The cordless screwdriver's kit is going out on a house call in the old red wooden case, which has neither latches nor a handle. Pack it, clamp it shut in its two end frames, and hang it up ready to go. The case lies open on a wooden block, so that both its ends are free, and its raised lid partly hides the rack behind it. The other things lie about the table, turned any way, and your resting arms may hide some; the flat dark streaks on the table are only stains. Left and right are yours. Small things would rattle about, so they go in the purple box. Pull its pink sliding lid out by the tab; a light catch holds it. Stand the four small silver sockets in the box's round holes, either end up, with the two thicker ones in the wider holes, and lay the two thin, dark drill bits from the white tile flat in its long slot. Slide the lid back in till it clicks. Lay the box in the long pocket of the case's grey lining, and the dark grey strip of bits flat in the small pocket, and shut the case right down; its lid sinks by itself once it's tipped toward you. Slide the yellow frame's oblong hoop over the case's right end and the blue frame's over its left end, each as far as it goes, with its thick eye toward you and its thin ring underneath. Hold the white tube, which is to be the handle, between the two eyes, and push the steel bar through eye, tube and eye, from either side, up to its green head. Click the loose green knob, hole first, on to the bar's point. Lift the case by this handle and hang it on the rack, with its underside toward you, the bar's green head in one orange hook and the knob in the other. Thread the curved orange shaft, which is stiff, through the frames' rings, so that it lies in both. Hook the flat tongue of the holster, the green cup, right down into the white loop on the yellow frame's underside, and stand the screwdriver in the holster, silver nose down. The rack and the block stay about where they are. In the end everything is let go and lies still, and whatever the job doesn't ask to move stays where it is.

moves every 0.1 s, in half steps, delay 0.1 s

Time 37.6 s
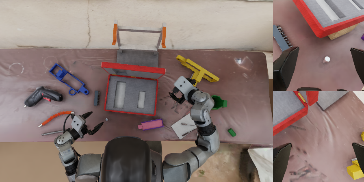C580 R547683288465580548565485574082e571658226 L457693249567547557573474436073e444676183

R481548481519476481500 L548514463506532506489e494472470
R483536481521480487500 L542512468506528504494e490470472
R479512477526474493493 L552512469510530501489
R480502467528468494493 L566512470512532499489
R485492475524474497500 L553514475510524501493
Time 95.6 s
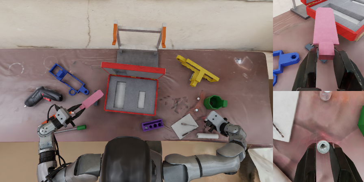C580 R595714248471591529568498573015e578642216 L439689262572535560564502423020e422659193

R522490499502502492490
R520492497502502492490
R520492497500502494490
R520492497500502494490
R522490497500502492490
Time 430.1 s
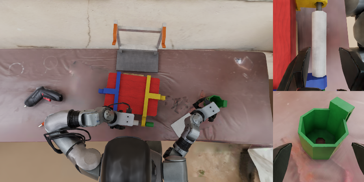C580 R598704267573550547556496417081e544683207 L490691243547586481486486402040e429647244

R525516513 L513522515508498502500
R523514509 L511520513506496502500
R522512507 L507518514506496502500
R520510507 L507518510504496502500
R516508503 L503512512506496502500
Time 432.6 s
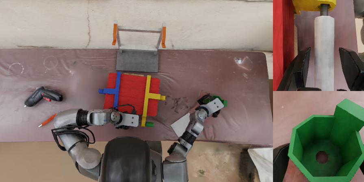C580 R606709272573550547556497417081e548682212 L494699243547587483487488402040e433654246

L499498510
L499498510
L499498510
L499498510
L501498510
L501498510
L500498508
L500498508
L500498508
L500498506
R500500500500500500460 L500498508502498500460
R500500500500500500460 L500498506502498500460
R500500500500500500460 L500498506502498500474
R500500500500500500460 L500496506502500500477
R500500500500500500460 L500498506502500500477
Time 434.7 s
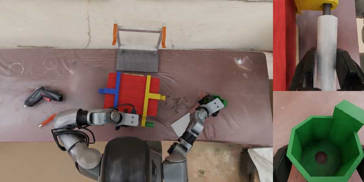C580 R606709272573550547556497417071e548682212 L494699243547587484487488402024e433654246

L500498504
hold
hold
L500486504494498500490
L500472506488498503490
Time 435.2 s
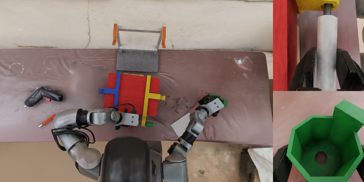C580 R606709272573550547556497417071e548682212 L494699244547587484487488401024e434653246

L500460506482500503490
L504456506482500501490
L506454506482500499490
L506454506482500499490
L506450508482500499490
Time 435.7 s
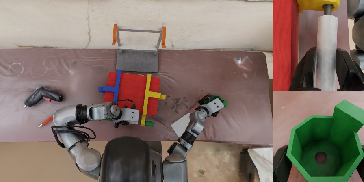C580 R606709272573550547556497417071e548682212 L493692245544586474488476404024e435648249

L509446512480500499490
L509440516480500499490
L509438520482500497490e513448511
L507436524488500499490e513446509
L508436528490500497490
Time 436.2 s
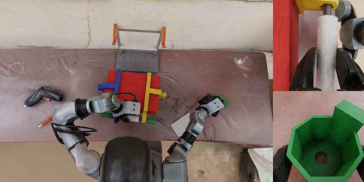C580 R606709272573550547556497417071e548682212 L494681248542583462488464408024e438640252

L510436533498500496490
L510434537504500496490
L510434543516500495490
L511436547522500493490
L511438549532500492490
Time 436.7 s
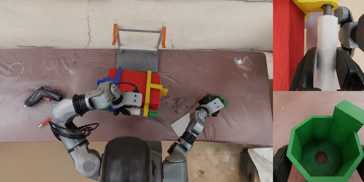C580 R606709272573550547556497417071e548682212 L495668255542583465488466407024e441630253

L511438553538500492490
L509442554542500492490
L511444553545500489490
L511448553547500489490
L513446557551502489490
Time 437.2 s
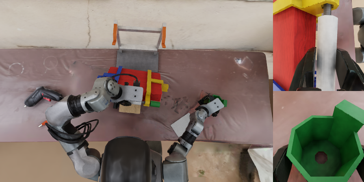C580 R606709272573550547556497417071e548682212 L496659266545588488488492401024e442624251

L515446561553502489490
L514448563553502489490
L514448565553502489490
L514448569553500489490
L516448573550500491490
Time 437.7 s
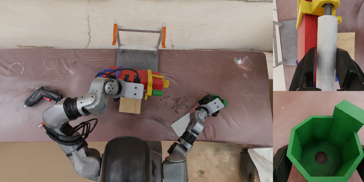C580 R606709272573550547556497417071e548682212 L498652277549585516487525404024e441622250

L516450573546500491490
L514456571542500492490
L514458567542500492490
L512462563542500492490
L512462563540500492490
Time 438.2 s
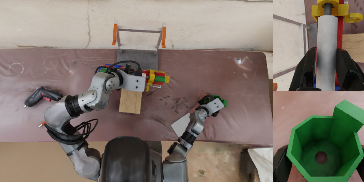C580 R606709272573550547556497417071e548682212 L500648291552577537488549414024e441623251

L511458557540500492490
L511452553540500492490
L512442541538498492490
L514432533536498492490
L514424531535496490490
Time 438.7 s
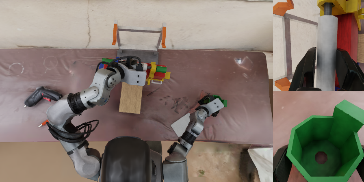C580 R606709272573550547556497417071e548682212 L501646299553569549489563423024e442625252

L514414533539494490490
L518408537545492487490
L518404541547490487490e518494507
L514414533541492488490e512496505
L507420526533494488490
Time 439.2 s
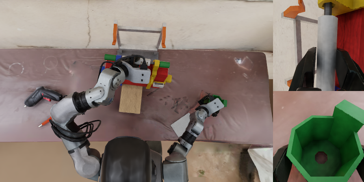C580 R606709272573550547556497417071e548682212 L504644303552563558491572431024e445625253

L499424520529494488490
L501428516525496489490
L505428514525498489490
L507430512525500489490
L507430512525500489490
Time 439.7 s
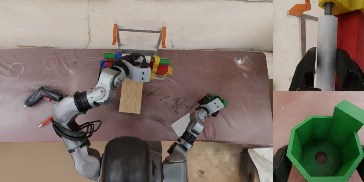C580 R606709272573550547556497417071e548682212 L503643305550561561493574433024e446626254

L507430510525500489490
L507430510525500489490
L507430512525500489490
L505430512525498489490
L505430512523498489490
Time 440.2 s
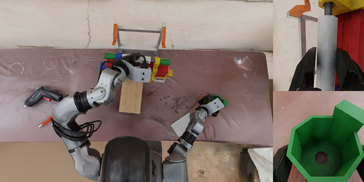C580 R606709272573550547556497417071e548682212 L504643305551561561492574433024e446626254

L505430512523498489490
L505430512523500489490
L507432512525500489490
L507430512525500489490
L507430512525500489490
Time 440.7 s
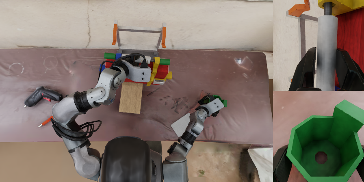C580 R606709272573550547556497417071e548682212 L503643305550561561492573432024e446626254

L507430512525500489490
L507430514525498489490
L507430514525498489490
L505430514525498489490
L507430512525500489490
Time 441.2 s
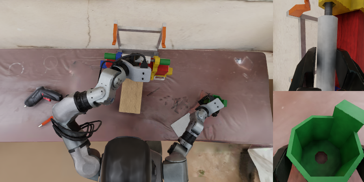C580 R606709272573550547556497417071e548682212 L504643305551561561492573432024e446626254

L507430512525500489490
L507430512525500489490
L505430512525500489490
L505430512525500489490
L505436512524498491490
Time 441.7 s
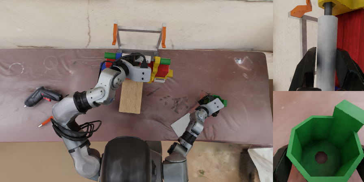C580 R606709272573550547556497417071e548682212 L504641305551560562493575434024e445626254

L504446508520498491490
L504450508518498493490
L504450506518500493490
L504452506516500493490
L504452506518500493490
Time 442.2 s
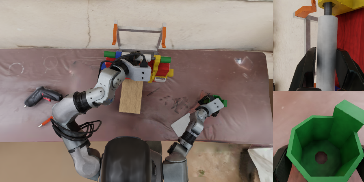C580 R606709272573550547556497417071e548682212 L504640305552558563494576435024e445626254

L504452506518500493490
L504452506518500493490
L504452508518500493490
L504452508518500493490
L504452508518500493490
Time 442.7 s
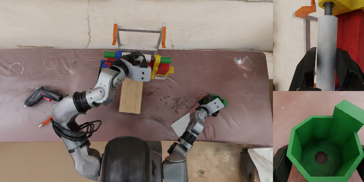C580 R606709272573550547556497417071e548682212 L504640305552558563494576435024e445626254

L504452508518500493490
L504452508518498493490
L502458506514498493490
L500464506512498495490
L500468506512498495490
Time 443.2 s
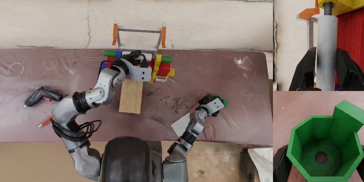C580 R606709272573550547556497417071e548682212 L504638306552556564494577437024e445625254

L500468506512498495490
L502468504512500495490
L502468504512500495490
L502470504510500495490
L502470504510500495490
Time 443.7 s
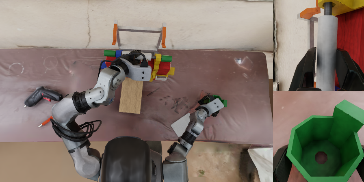C580 R606709272573550547556497417071e548682212 L504638306552556565495578437024e445625254

L502470504510500495490
L502470504510500495490
L502470504510500495490
L502472502510500495490
L502476502510500497490
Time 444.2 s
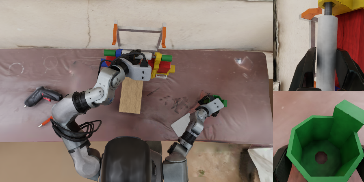C580 R606709272573550547556497417071e548682212 L504637306553555565495578438024e445625254

L502478502508500498490
L502478502508500498490
L502480502508500498490
L502480502508498498490
L502480502508498498490
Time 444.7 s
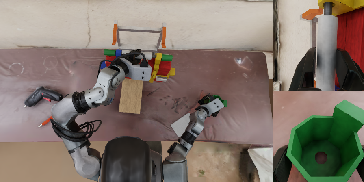C580 R606709272573550547556497417071e548682212 L504637306553554565495578438024e445625254

L500480502508498498490
L502480502508500498490
L502480502508500498490
L502480502508500498490
L502480502508500498490
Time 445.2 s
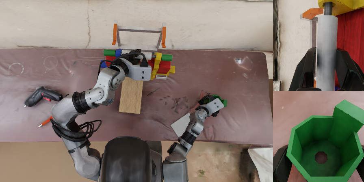C580 R606709272573550547556497417071e548682212 L504637306552554566496579438024e445625254

L502480502508500498490
L502480502508500498490
L502482502506500498490
L502488500
L502494500
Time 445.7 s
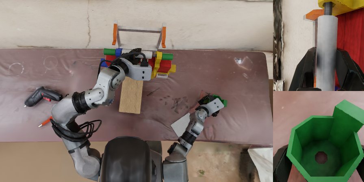C580 R606709272573550547556497417071e548682212 L504635306553552567496580440024e446624254

hold
hold
hold
hold
hold
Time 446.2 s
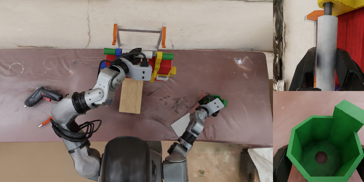C580 R606709272573550547556497417071e548682212 L504634306553552567496580441024e446624253

hold
hold
hold
hold
hold
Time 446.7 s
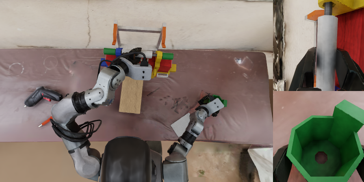C580 R606709272573550547556497417071e548682212 L504634306553552567497580441024e446624253

hold
hold
hold
hold
hold
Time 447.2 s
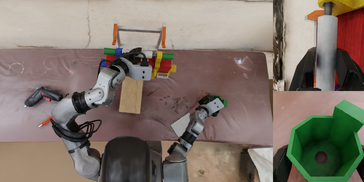C580 R606709272573550547556497417071e548682212 L504634306553552567497580441024e446624253

hold
hold
hold
hold
hold
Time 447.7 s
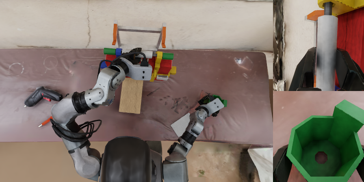C580 R606709272573550547556497417071e548682212 L504634306553552567497580441024e446624253

hold
hold
hold
hold
hold
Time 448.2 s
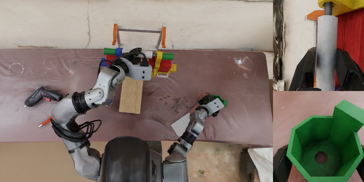C580 R606709272573550547556497417071e548682212 L504634306553552567496580441024e446624253

hold
hold
hold
hold
hold
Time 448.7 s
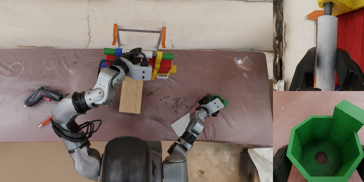C580 R606709272573550547556497417071e548682212 L504634306553552567496580441024e446624253

hold
hold
hold
hold
hold
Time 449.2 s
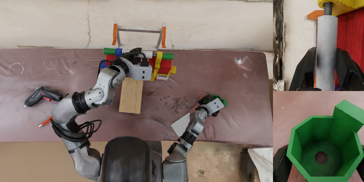C580 R606709272573550547556497417071e548682212 L504634306553552567496580441024e446624254

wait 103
L499508512498498502490
L497514522496496504490
L496518534494494506490
L494518536492494506490
L494512538494496504490
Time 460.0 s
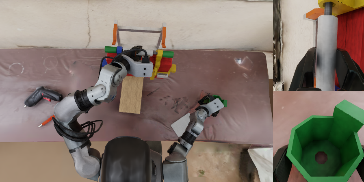C580 R606709272573550547556497417071e548682212 L505636310551554566496579439024e448624254

L494506538496498504490
L498502538496500504490
L500502536494500504490
L498502538494498502490
L498502536496500502490
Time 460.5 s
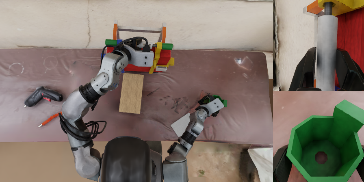C580 R606709272573550547556497417071e548682212 L505638318549559564495576435024e454625256

L498510534496500500490
L496514532496500502490
L495514526
L495518518
L495518510
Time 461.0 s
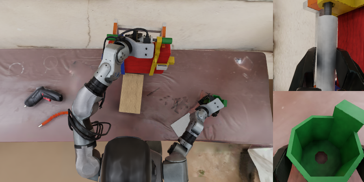C580 R606709272573550547556497417071e548682212 L505641324549561562496573432024e460626257

L498522504
L500526500
L502530498
L504522496
L502518498
